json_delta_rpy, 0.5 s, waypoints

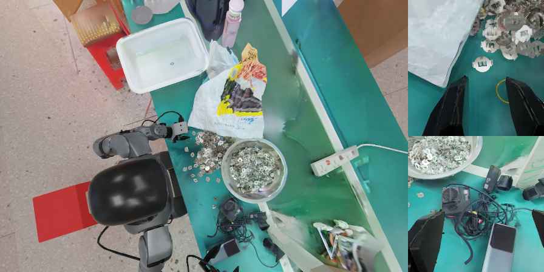R 166 -277 213, 74 32 -59, 40 -92 -1, 80. L 149 189 27, 69 -10 -71, -12 -99 2, 31. Camera 173 9 875, 5 17 -98, 96 -29 0

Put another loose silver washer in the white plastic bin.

{"right": {"position": {"x": 0.0, "y": 0.0, "z": 0.1}}, "left": {"position": {"x": 18.0, "y": -0.5, "z": -15.4}, "rotation": {"roll": -0.2, "pitch": 0.0, "yaw": 0.2}}}
